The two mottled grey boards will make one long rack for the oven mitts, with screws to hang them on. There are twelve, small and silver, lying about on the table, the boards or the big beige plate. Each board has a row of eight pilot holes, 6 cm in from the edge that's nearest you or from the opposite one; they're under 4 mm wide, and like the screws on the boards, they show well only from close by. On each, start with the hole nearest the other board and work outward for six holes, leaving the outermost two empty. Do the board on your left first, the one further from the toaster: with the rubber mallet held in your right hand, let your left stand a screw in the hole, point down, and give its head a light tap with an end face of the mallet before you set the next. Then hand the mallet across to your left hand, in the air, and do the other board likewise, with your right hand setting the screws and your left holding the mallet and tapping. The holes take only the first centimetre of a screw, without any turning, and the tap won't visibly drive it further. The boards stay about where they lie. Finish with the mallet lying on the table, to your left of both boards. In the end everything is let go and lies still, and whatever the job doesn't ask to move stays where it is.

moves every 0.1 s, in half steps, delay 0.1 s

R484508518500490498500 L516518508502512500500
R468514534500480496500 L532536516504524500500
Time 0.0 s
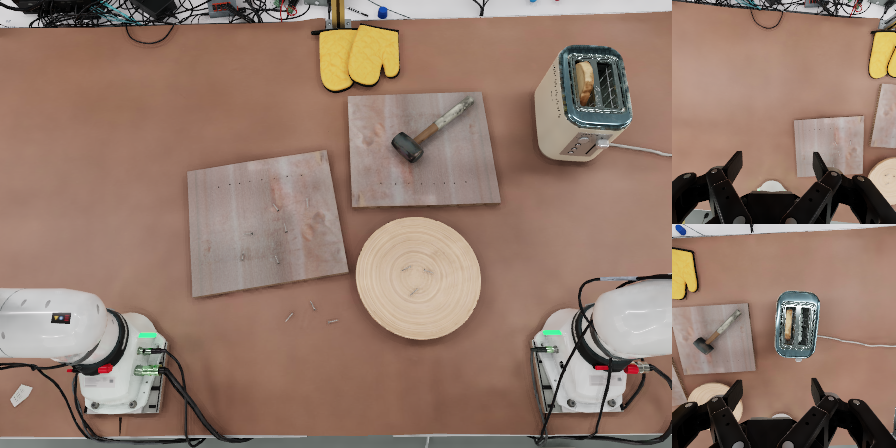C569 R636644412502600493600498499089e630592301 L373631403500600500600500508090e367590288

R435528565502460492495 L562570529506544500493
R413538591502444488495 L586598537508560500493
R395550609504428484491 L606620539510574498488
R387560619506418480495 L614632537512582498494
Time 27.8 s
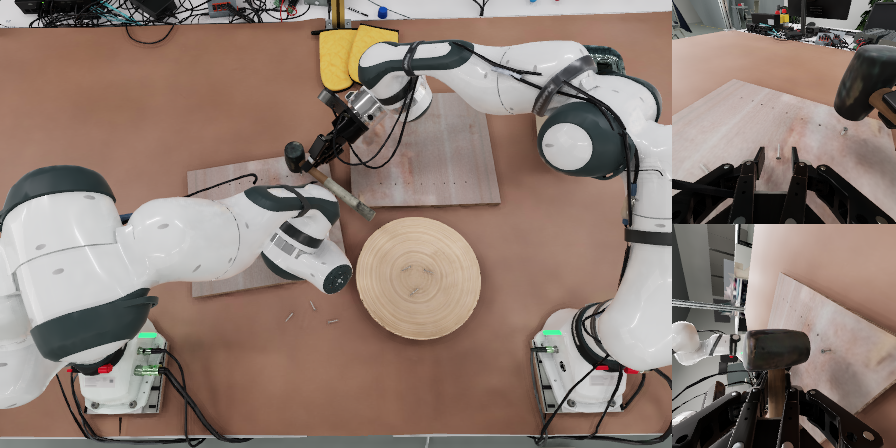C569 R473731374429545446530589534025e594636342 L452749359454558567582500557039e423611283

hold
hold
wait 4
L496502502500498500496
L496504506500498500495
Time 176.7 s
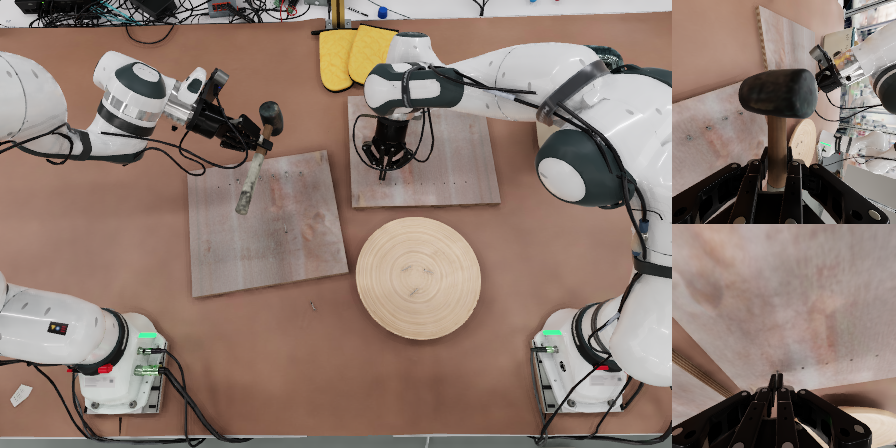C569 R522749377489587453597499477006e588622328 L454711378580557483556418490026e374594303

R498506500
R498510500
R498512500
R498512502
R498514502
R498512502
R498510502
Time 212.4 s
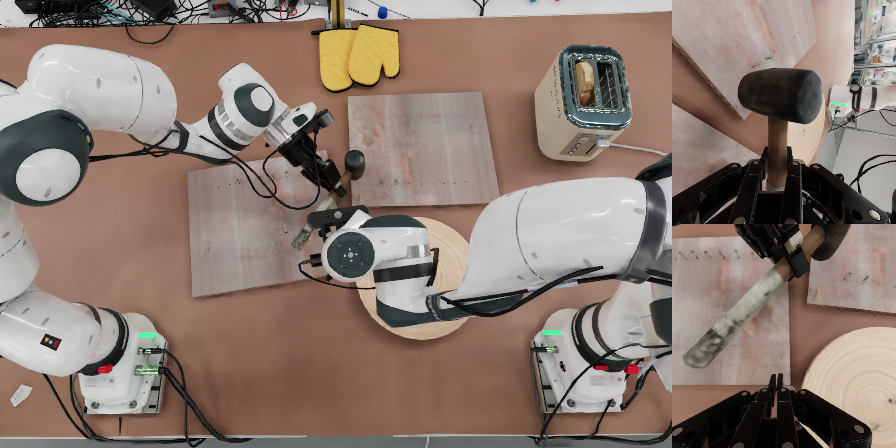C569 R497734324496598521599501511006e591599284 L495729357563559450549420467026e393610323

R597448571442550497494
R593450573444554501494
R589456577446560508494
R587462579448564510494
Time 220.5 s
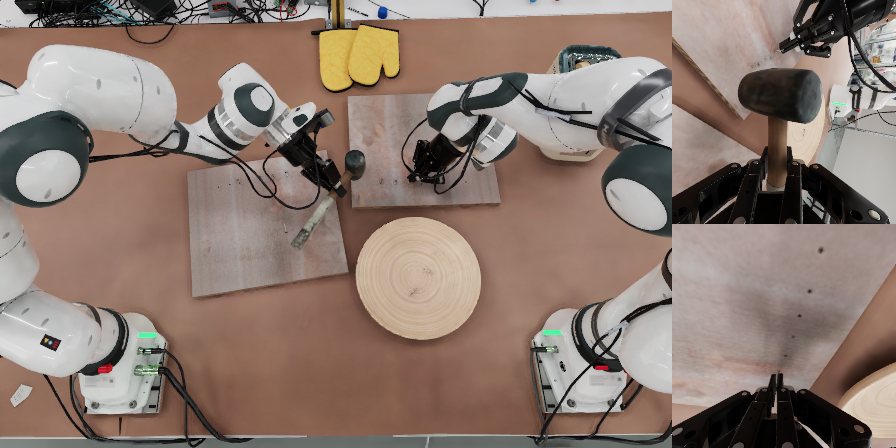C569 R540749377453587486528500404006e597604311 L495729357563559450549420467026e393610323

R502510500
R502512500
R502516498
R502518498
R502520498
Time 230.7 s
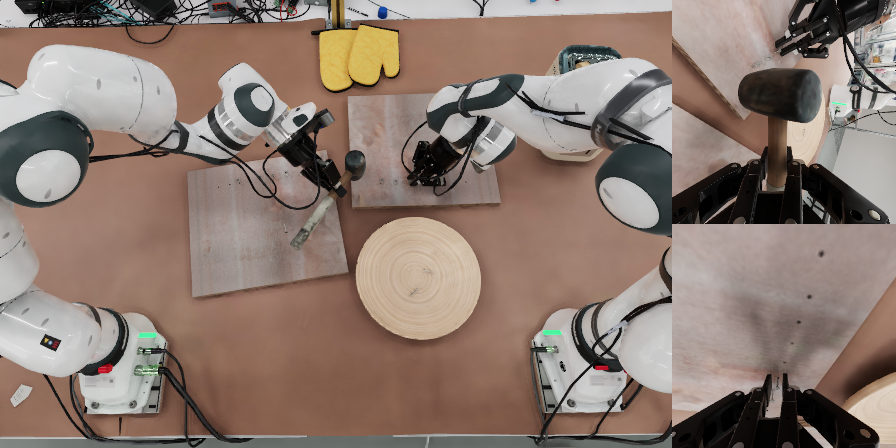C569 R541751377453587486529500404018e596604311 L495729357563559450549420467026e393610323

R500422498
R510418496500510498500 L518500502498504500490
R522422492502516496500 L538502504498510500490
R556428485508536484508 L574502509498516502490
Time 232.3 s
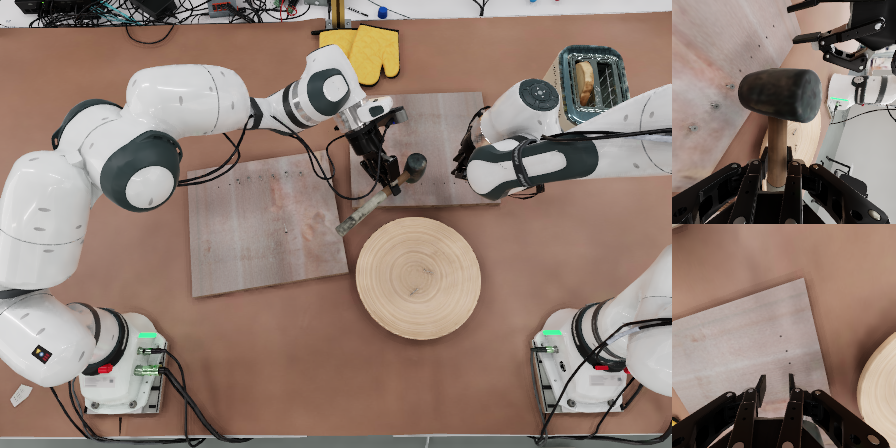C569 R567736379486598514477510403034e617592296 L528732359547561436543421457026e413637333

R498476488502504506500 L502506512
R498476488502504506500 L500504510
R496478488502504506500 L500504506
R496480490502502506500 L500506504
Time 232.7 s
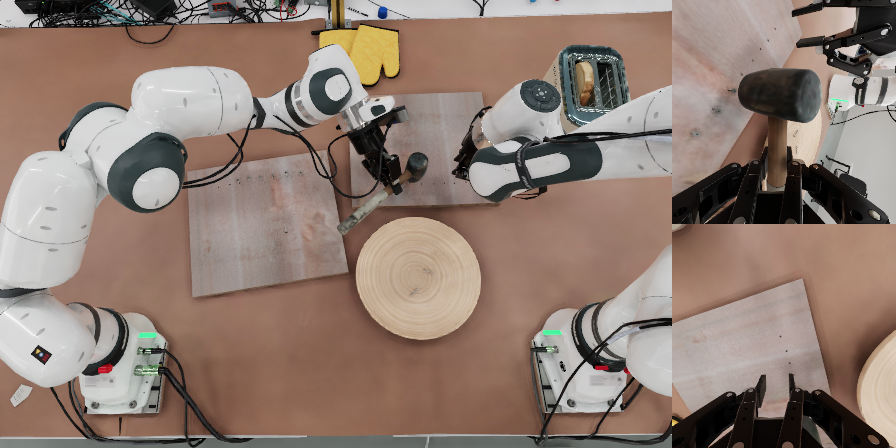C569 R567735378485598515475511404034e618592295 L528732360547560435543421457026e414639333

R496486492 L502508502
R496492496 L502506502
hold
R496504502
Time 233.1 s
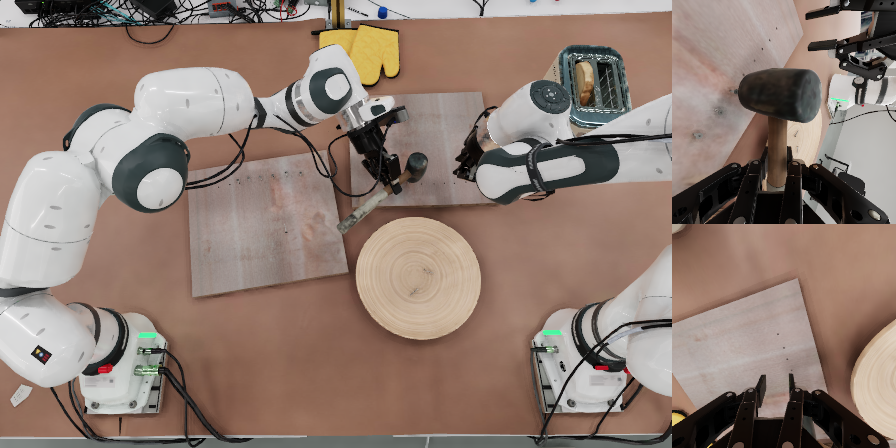C569 R567732377483597515474511404034e622591293 L528733360547559434543420458026e414641334

R498506504 L500496498
R498506504 L500496498
R500506506 L500496498
R500506506 L500496498
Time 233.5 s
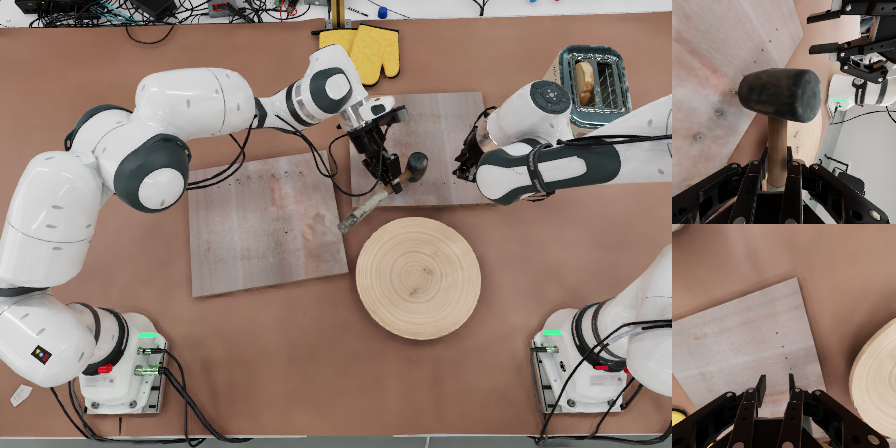C569 R567733377483597515474510404034e622591293 L529733360547559434543420458026e414641334

R502506506 L500498498
R500506506 L498498498
R500506506
R500506506
R498504506
R498502506
R498500504
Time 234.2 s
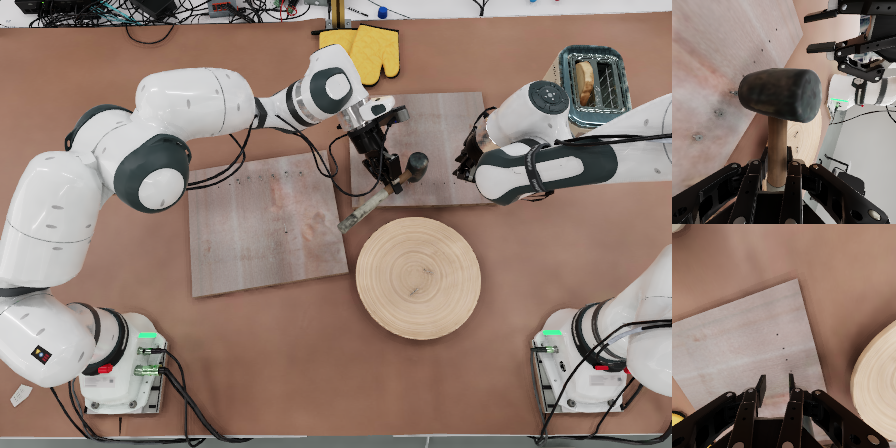C569 R567733377484597515475511404034e621591294 L529733360547559434543420458026e414641334

hold
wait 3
L498540498
L498580500502500498490
R496492498498498492500 L498580500
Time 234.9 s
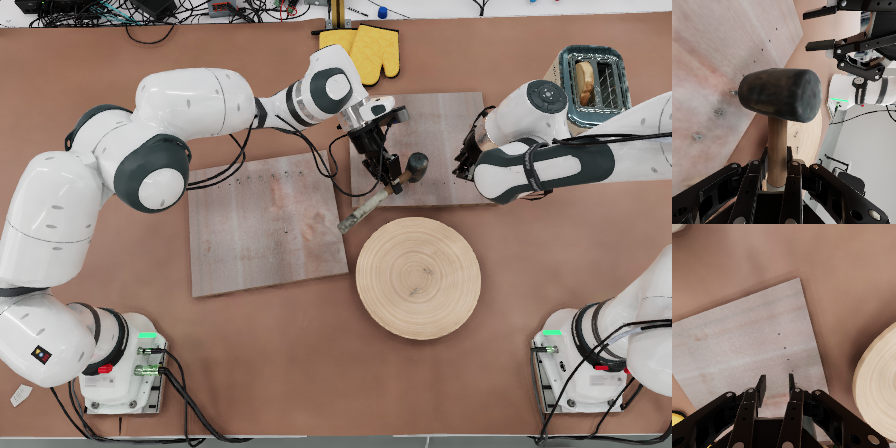C569 R567733377484597515475511404034e620591294 L528734360546560434543420458026e414642334

R492484496496494484500 L502568502
R484474492492488466500 L504510504
R480466490488482450500 L508452508
R474460484489478434500 L490436518
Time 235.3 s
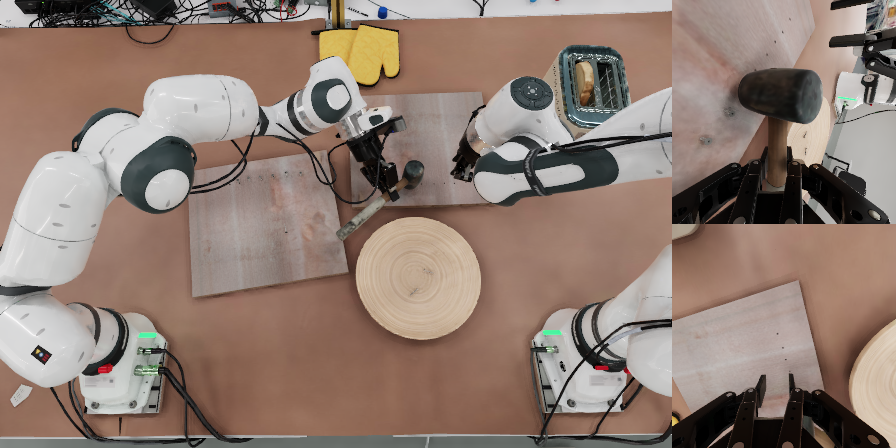C569 R565732375496599512481511402034e619591294 L528740359546559434543420458026e414643335

R468458482491478424500 L470432526
R464468472493480418500 L434432535
R460482462495482414500 L402436543
R460498448497488416500 L374442551
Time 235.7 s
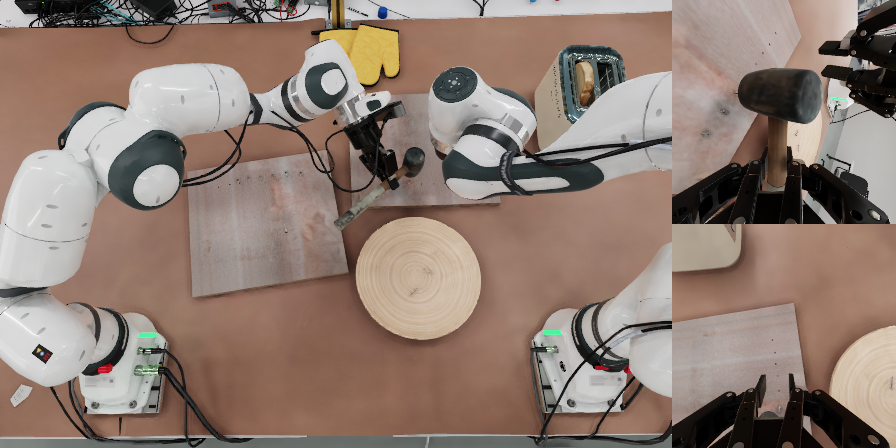C569 R560724368531595507495509401034e610593294 L523729364547560435541420457026e410638335

R463506436497494418500 L357446555
R465516420497504424500 L353462555
R467520406497510430500 L358476553
R467528388497518440500 L380490541
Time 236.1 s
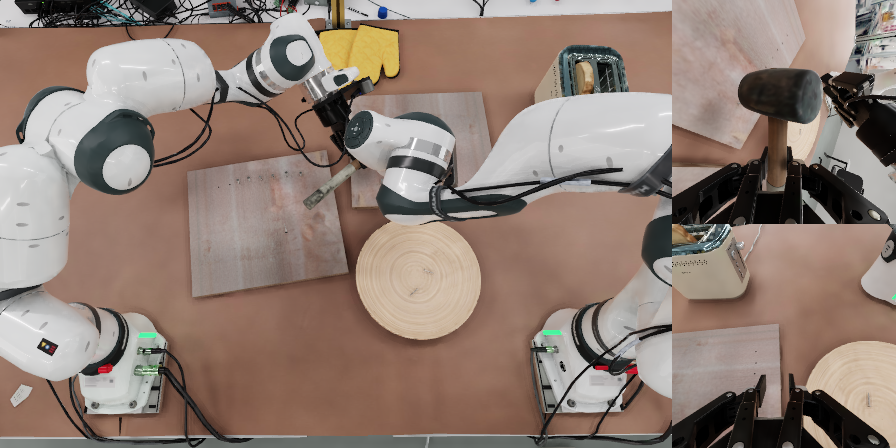C569 R554725354565576506499509400034e591601294 L503721375547559435543420458026e402630336

R467534370492526448500 L402498531
R471536366492532460500 L442502513
R475534370494534466500 L470504502
R481530390496532474500 L490502494
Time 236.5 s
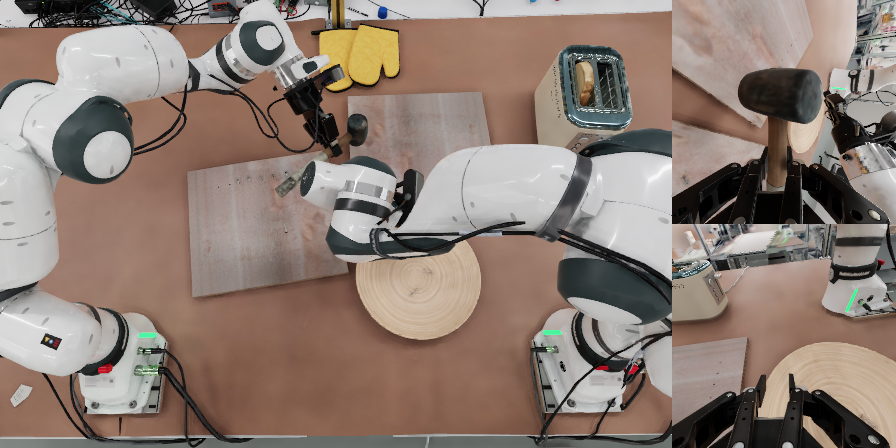C569 R550732333580560493487506401034e574613289 L492721380548559435543420459026e396627337

R485528402496528480500 L496502492
R491534426498524486500 L496500492
R495538444498522490500e456558452 L496500494
R500542468498518492500 L496500496
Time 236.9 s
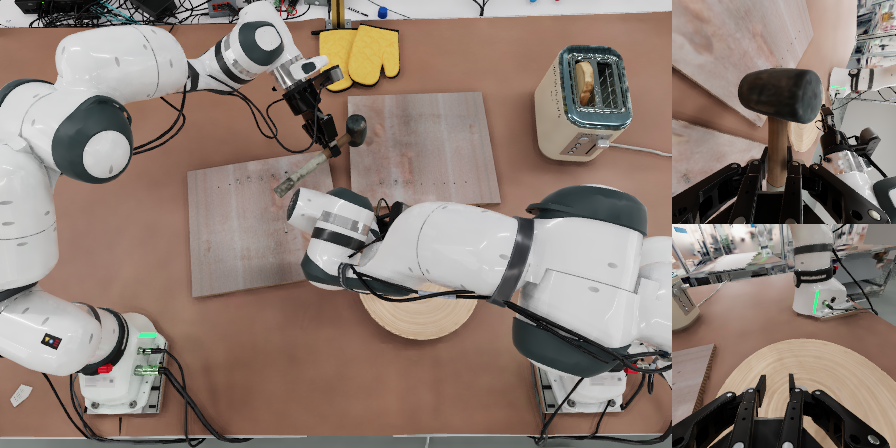C569 R547738319583554484477506403034e564622278 L492721379547559435542420458026e396627337

R502546482498512494500 L496500498
R502544492496508496500e466554470
R502542496496506498500e468554466
R500534500
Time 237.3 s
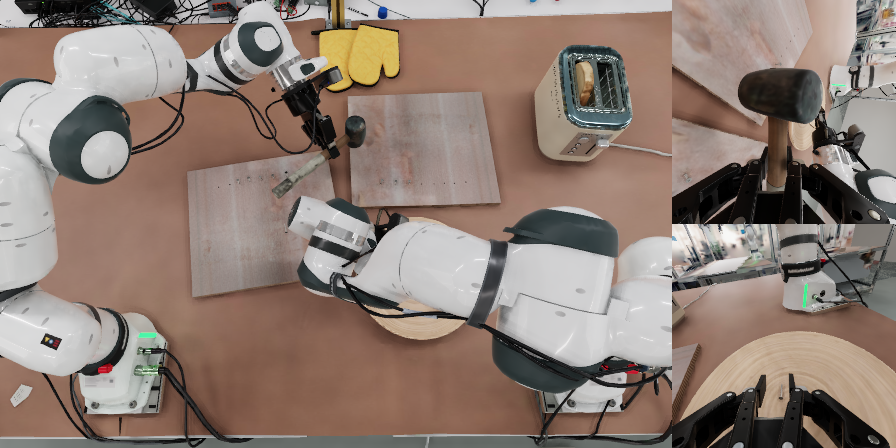C569 R547744316583553480472508404034e559628274 L491721378547560435542420457026e396626337

R500528502 L504500502
R500518500494500500500e484534472 L504500502
R500510500492500502500e490524480 L504500502
R502502502492500502500 L504500502
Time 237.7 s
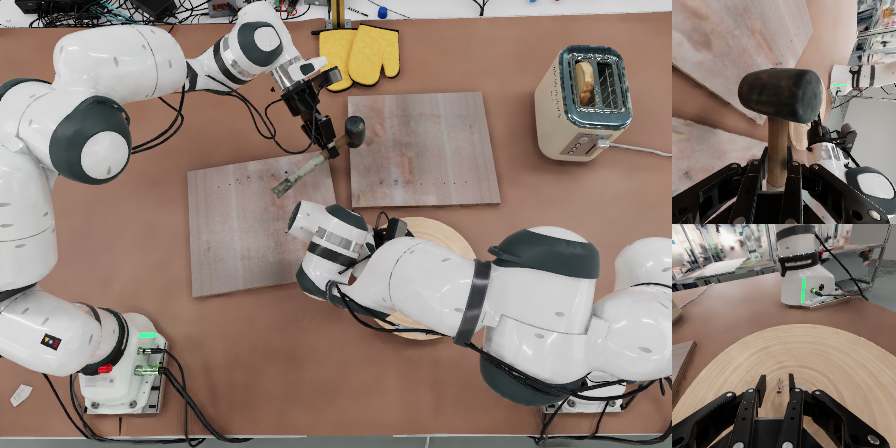C569 R547748317583552481472510404034e557633271 L491721378546560435542420457026e396626336

R504498500492500500500 L504500502
R504498498492500500500 L504500502
R504498496492502500500 L504500502
R504496498492502500500 L504500502
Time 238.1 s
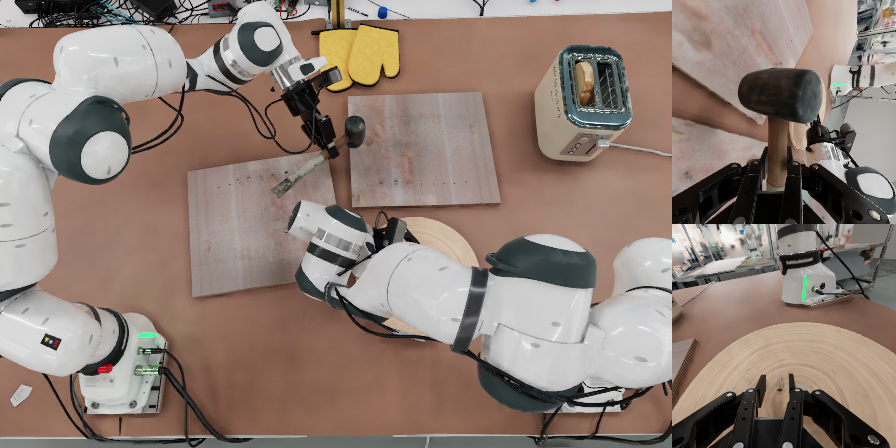C569 R547748317583553481472508404034e557634269 L491721378547560435542420457026e396626336

R504498498 L504500502
L504500500
L504500500
hold
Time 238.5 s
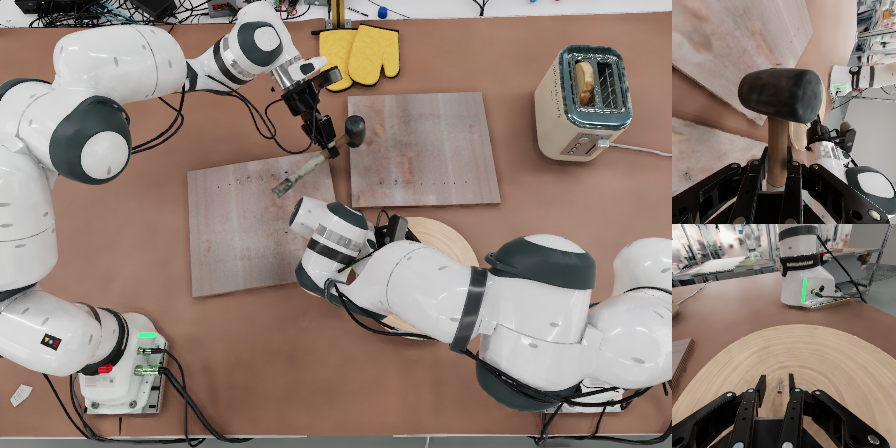C569 R548748317583552479472506404034e556635269 L491721379547560435542420457026e396626336

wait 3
R500490500
R500482500
R500470500e504498470 L522506490500502500490
R500460500e506498462 L542512480500504500490
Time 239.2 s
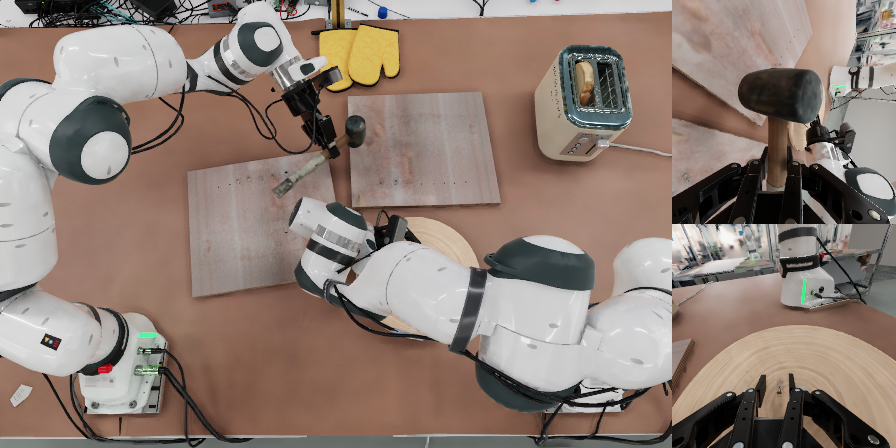C569 R547747316583551478471506404034e556635268 L491721378547560435542420457026e397626336

R500458500 L578520465500508500490
R502464500 L608528453498510500490
R506480500e502510464 L635536445498512502490
R508492500e498518464 L648540447496512502490
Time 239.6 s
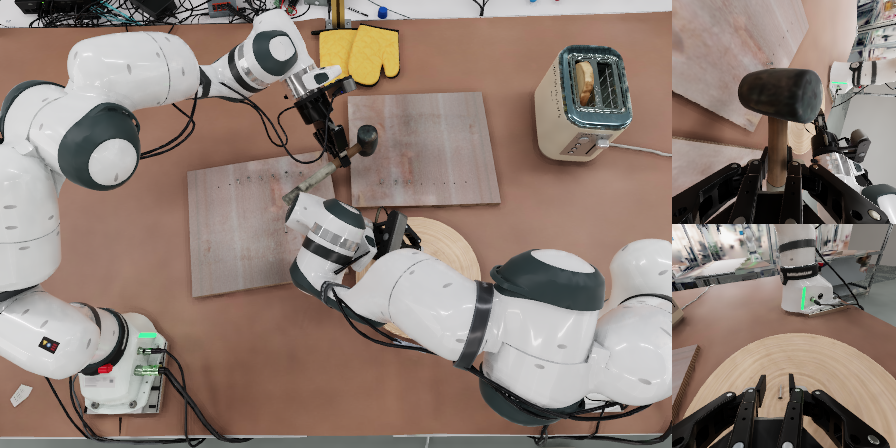C569 R546741316583552479472506404034e557635264 L502723370544560433539420454026e402629335

R510498504 L642544455496510504490
R512504506 L630546467496510504490
R512506504 L596546487498506504490
R510504502e494526472 L566544501500504504490
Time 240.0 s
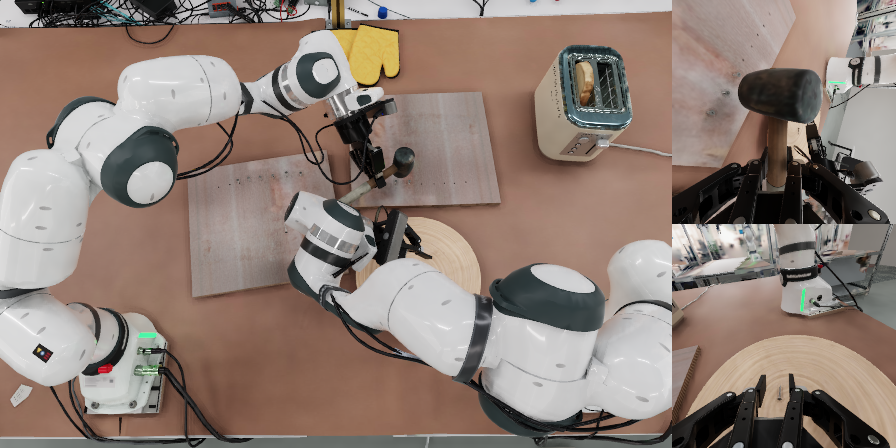C569 R546740316583552479472506404034e557637260 L523729360540559430536420453026e412639334

R508502502e496522474 L532532514
R508500504 L510518522
R506502502 L498506522500500506490
R504502498 L494500520500502506490
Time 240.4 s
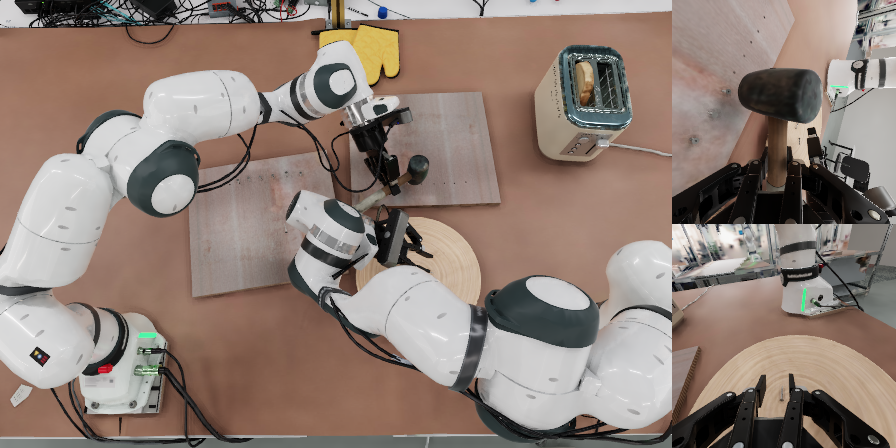C569 R547740317583552479472506404034e556640258 L527732360541559430535419453026e416646334

R502500496 L492500516498502508490
L490502514498502508490
L496504512
L500502512
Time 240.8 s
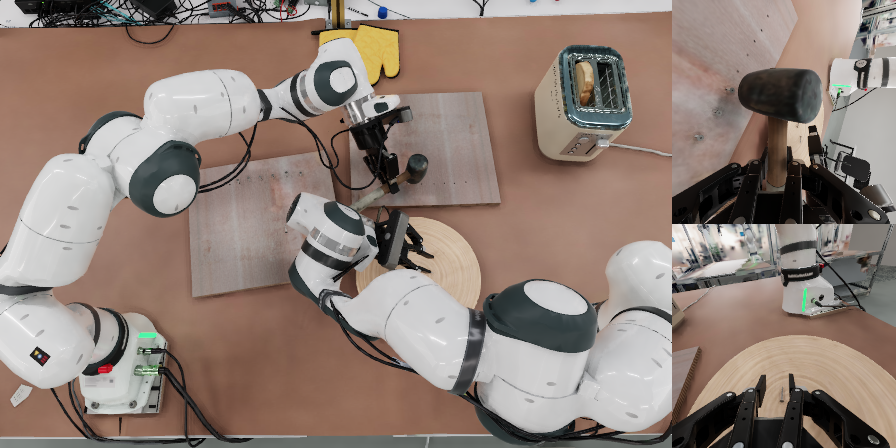C569 R547741317583552479472506404034e556640257 L526733361538560430537420452026e416648335

L502500508
L502498504
L502496500
L502496496
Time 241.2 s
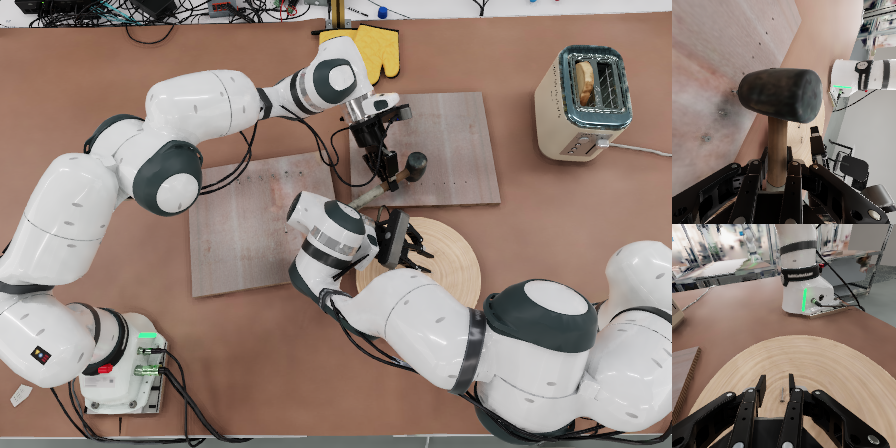C569 R548741317583552479472506404034e556640257 L526733362538559429538420453026e416650336

L500496496
L500498496
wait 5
L498544498
L496588500
L498586500
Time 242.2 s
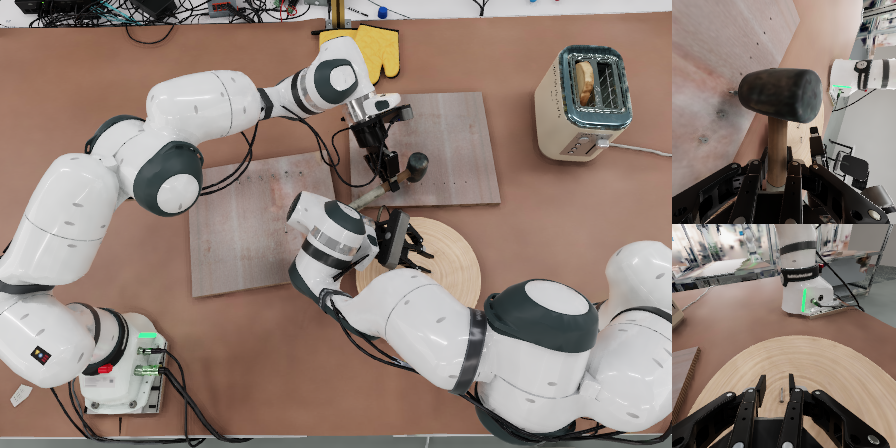C569 R547740317583552479472506404034e556640257 L526735361537560429538420453026e417651336

Re498518482 L502570502
Re496524478 L508508506502500494490
L510450512504500494490
R502504508 L488442512504498494490
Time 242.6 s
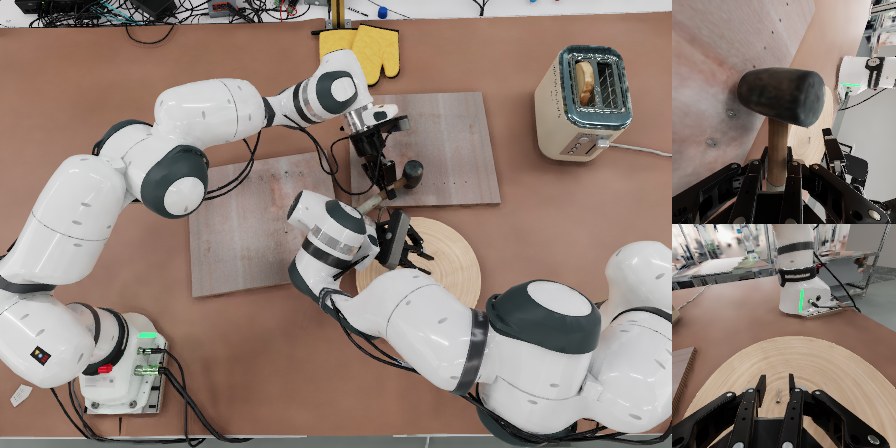C569 R547739315582553477471504405034e556640256 L526740361537559429538420454026e417653336

R502508510 L464440506
R504502510e492536476 L422444497
R502494508e494532476 L386448491
R500494508 L354454487
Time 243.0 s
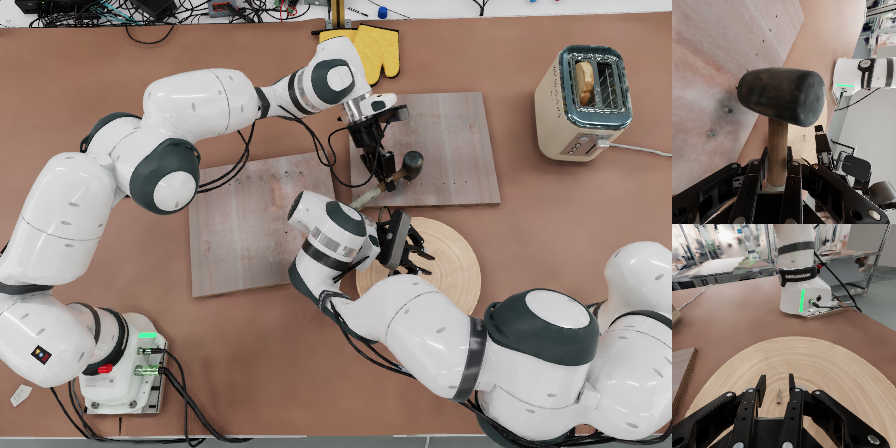C569 R548740316582552478471505404034e556642254 L521732363537560429538421452026e413645336

R496498504 L336456483
R494518502 L334464478
R492532500 L338472477500496494490
R494542502e488538500 L366482475500496494490
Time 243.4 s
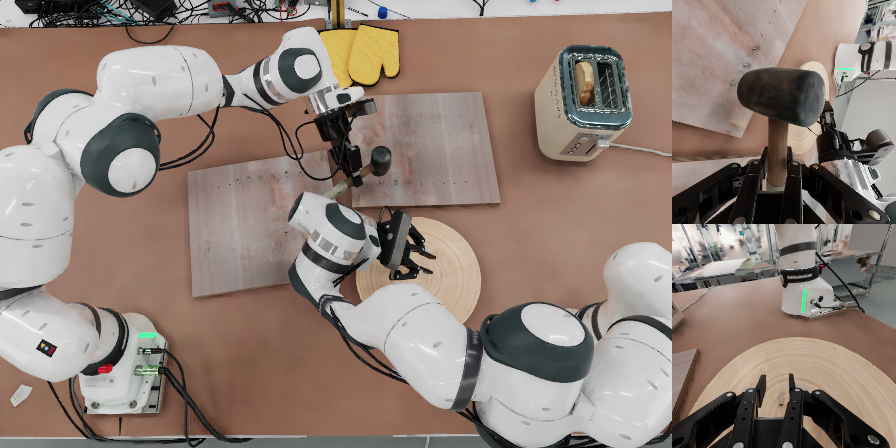C569 R548741316583552479471506404034e556646252 L499728363535560429538421452026e403630335

R492548504e486542502 L392488475500496494490
R492544508 L436492477500494492490
R492536510 L470492482500494492490
R490526510 L492494488502494490490
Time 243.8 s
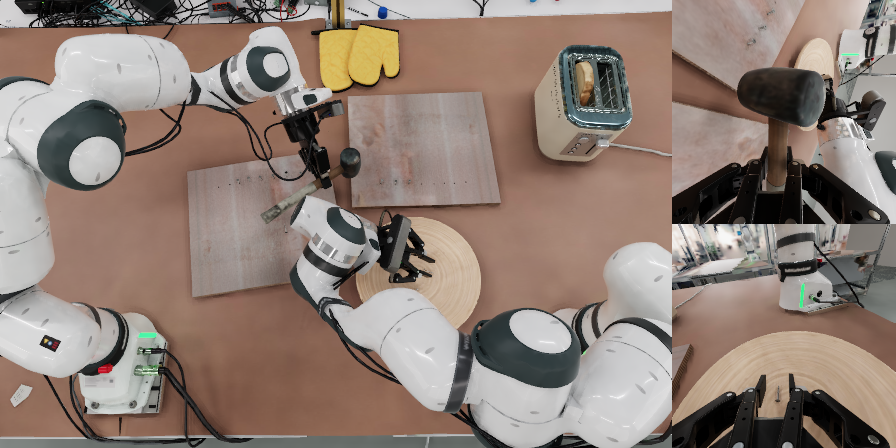C569 R549746316583551478471506404034e555650251 L485727361534560428539421453026e396622333

R488516506 L502494492502496490490
R488510504 L506492496502496490490
R488506504 L506492496502496490490
R488506504 L502492496502496492490
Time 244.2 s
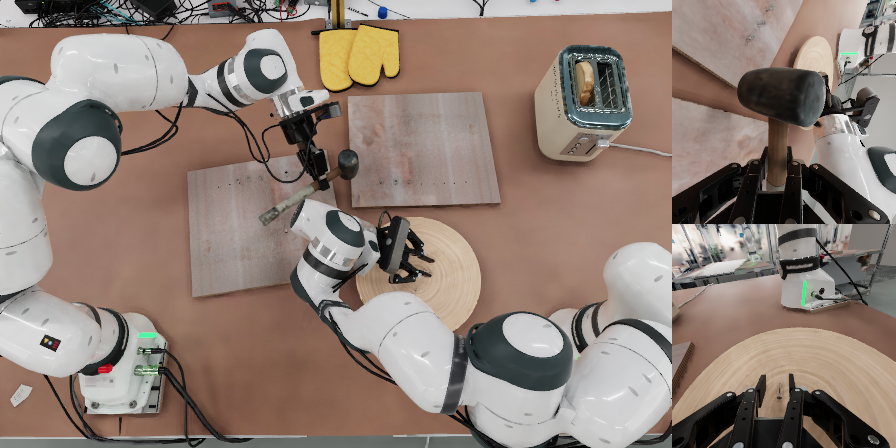C569 R549747316583551479472507404034e554652251 L485727360536560428538420453026e396620332

R490506504 L498494498502496496490
R490506502 L496496498
R494504502
R496502500
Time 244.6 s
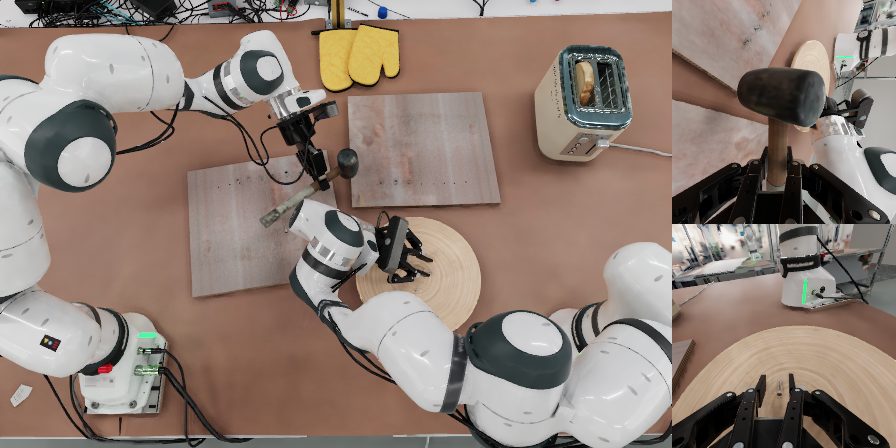C569 R548748317583552480472506404034e554652251 L485726360539560430537420453026e395619331

hold
R498498498 L504502502
R498496496 L504504502
R500496494 L504504502
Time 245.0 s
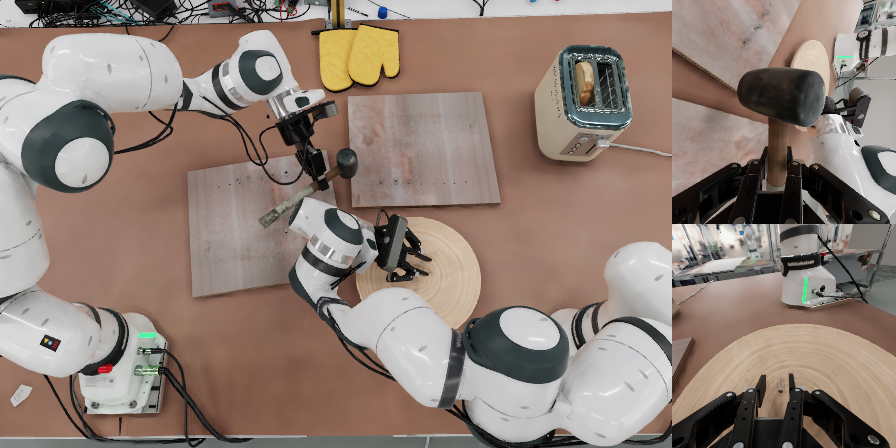C569 R547748317583552479472506404034e554652253 L485726360539560430537420452026e395618330

R500496494 L504504502
R500496496 L504502502
R502496496 L502502502
R502496496 L502502504
R504498498 L502502504
R504498498 L502502504
R506498500 L504502502
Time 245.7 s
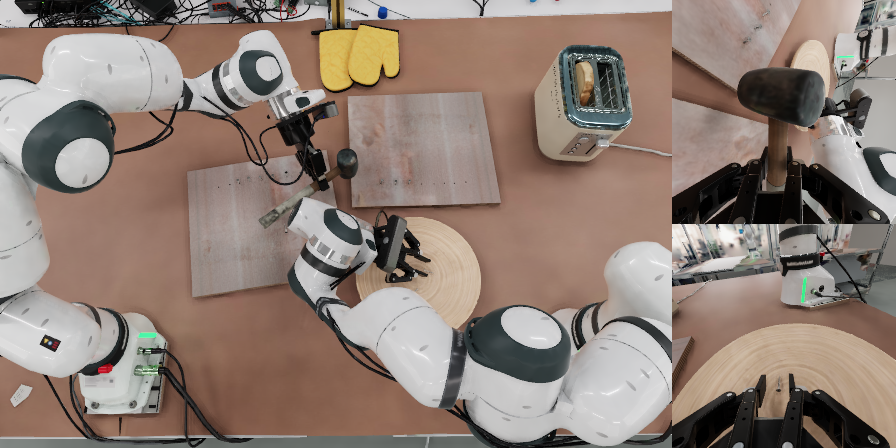C569 R547748316583552479472505404034e554651253 L485726360539560430537420452026e395618330

R506498500 L504502502
R506498500 L504502502
R504498500 L504502502
L504502502
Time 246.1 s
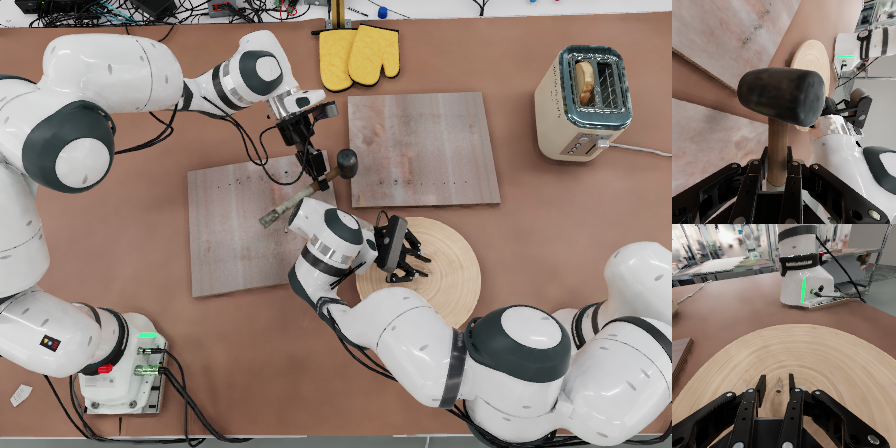C569 R547748316583552478471506404034e554651253 L485726360538560430537420452026e395618330

L504502504
L502500502
hold
hold
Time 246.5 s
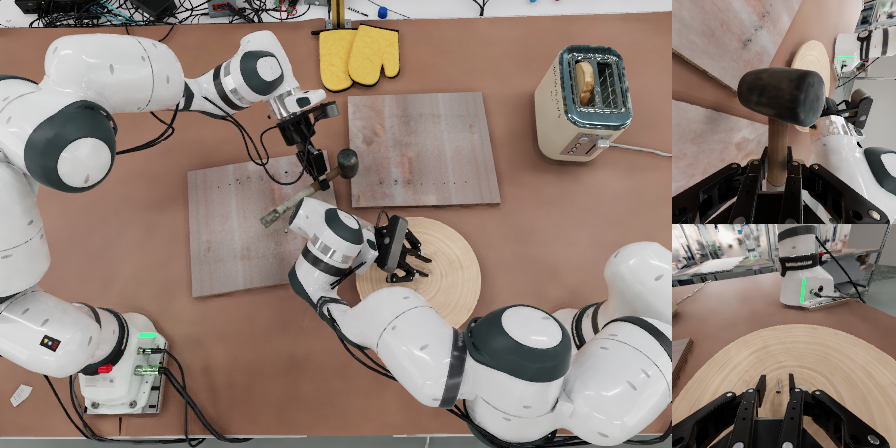C569 R547748316583552478471506404034e554651253 L485726360539560430537420452026e395619331

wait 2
R502504500500500500494
R502510500500502500494
R500516500500504500484
R500520500500506500490
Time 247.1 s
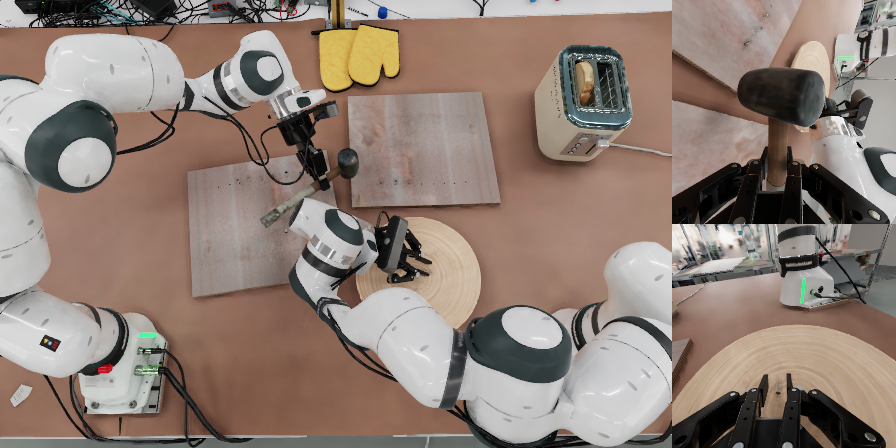C569 R548748316583552478471506404027e554651252 L485726360539560430537420452026e395619331

R498522502500506500491
R496522504e492532502
R494524504e492536500
R494526506
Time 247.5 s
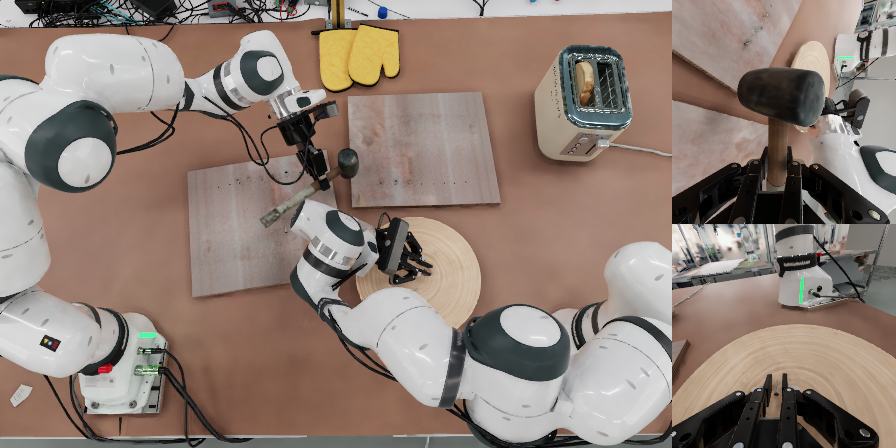C569 R548749315583551477470506405017e554651253 L485726360539560430537420452026e395619331

R494526506
R494524508
R494522508
R494520508
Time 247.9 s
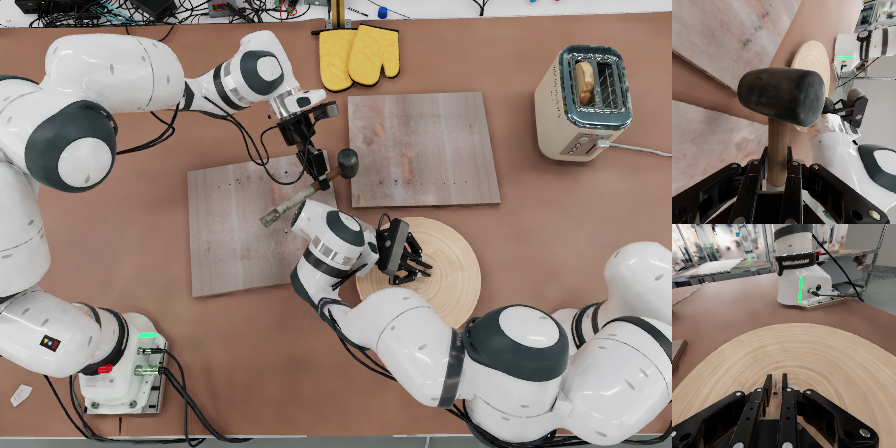C569 R549750315583551477470506405017e554652253 L485726360539560430537420453026e395619331

R492520508
R492520508
R494516510
R496510510
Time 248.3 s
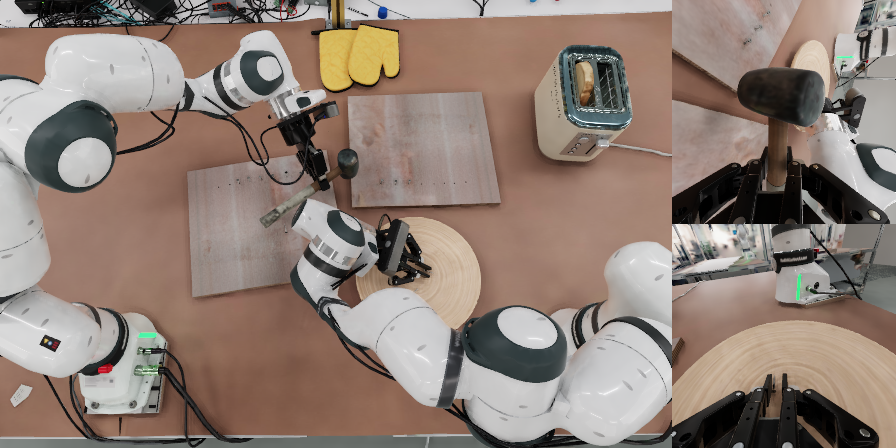C569 R548752315582552476468506405017e553653253 L485726360539560430537420453026e395619331

R498506508
R498504506
R498504506
R498504506
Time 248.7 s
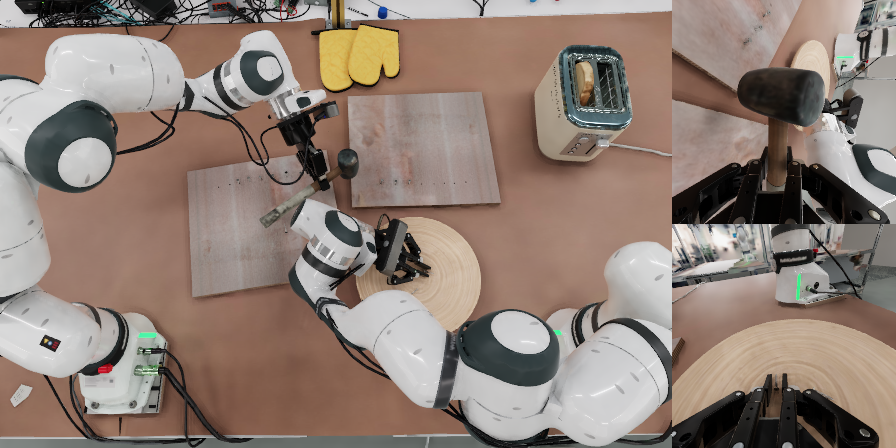C569 R548752315583551476468506405017e553656252 L485726360539560430537420453026e395619331

R498504506
R498506506
R500506504
R500506504
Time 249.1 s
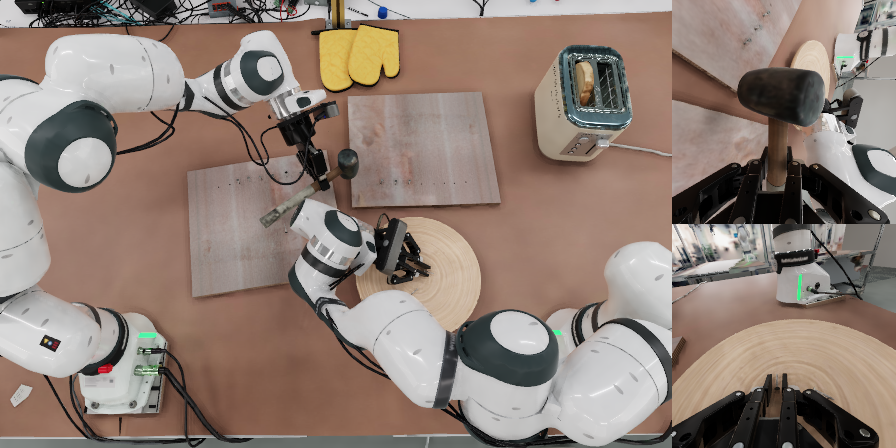C569 R548752315583551476469506405017e553656252 L485726360539560430537420453026e395619331

R500506504
R500506504
R500506504
R500506504
R500506504500500502482
R500506504500500502482
R500506504500500502484
R500506496500500502494
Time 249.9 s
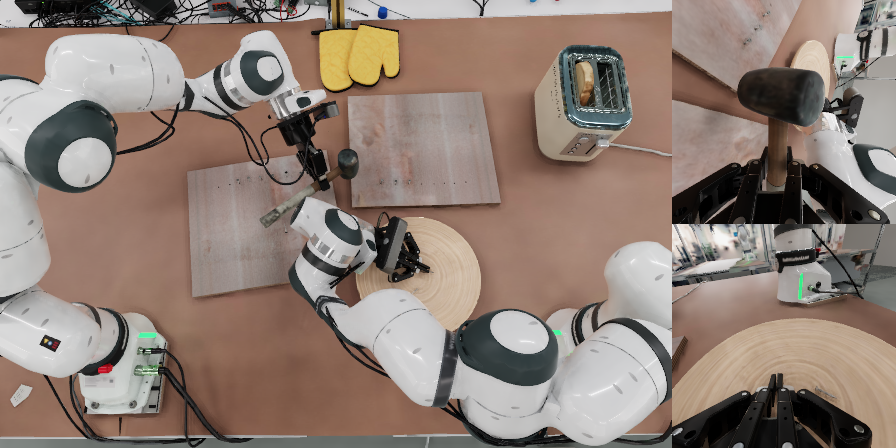C569 R548752316582551476469506405006e553656253 L485726360539560430537420453026e395619331

R500488496500500502494
R500472496500500502494e506490486
R500456496e508482484
R502440492
